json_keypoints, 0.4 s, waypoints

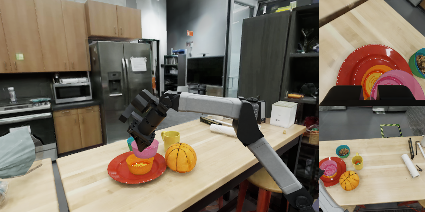R 439 325 128, 59 29 -75, 65 -73 23, 1. Camera -127 638 458, 79 -57 -23, -59 -81 -2
{"arm": {"points": [368.4, 290.7, 218.2, 432.7, 333.0, 125.6, 446.0, 318.0, 130.3]}}

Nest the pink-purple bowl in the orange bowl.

{"arm": {"points": [372.4, 298.9, 218.3, 436.4, 340.5, 125.2, 449.3, 326.0, 129.7]}}
